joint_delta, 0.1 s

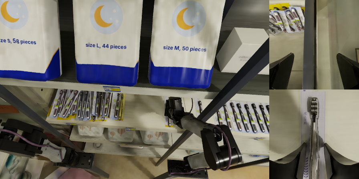R joints 19 86 34 4 13 14, 330 -229 21, 70 -1 -72, -1 -100 0, 35. L joints 91 93 88 -86 29 -89, 108 590 213, 48 0 -87, 0 100 0, 87. Camera -110 -17 912, 55 3 -84, 7 -100 2

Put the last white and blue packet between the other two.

R507436550392504505501 L500500500500500500501
